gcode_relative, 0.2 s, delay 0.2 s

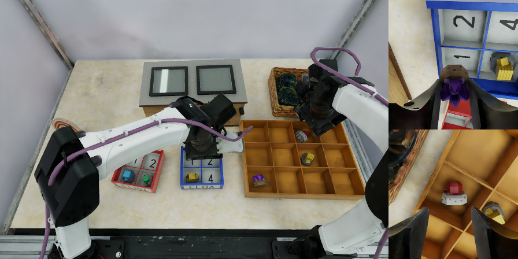R 367 -369 92, 26 -45 -85, -88 -47 -2, 52. L 280 4 81, 16 -16 -97, -99 -2 -16, 34. Camera -5 -5 709, 50 2 -87, 0 -100 -2

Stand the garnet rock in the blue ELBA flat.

T1 G91 G1 X-1.9 Y-0.7 Z-15.5 A0.0 B0.1 C0.0 S51.9
T2 G91 G1 X-0.6 Y1.4 Z-8.0 A0.2 B0.1 C-0.3 S23.0
